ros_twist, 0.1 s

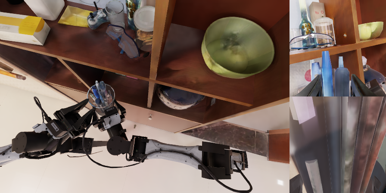R 169 195 224, 85 52 -1, 52 -84 -15, 82. L 135 210 343, 65 -68 35, -69 -72 -11, 34. Camera 43 25 781, 30 2 -95, 8 -100 0

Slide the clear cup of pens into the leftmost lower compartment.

right_twist: {linear: {x: 0.003, y: -0.023, z: 0.004}, angular: {x: -0.07, y: -0.10, z: 0.37}}
right_gripper: {position: 0.065}
left_twist: {linear: {x: -0.027, y: 0.026, z: -0.023}, angular: {x: 0.18, y: 0.24, z: -0.27}}
left_gripper: {position: 0.048}
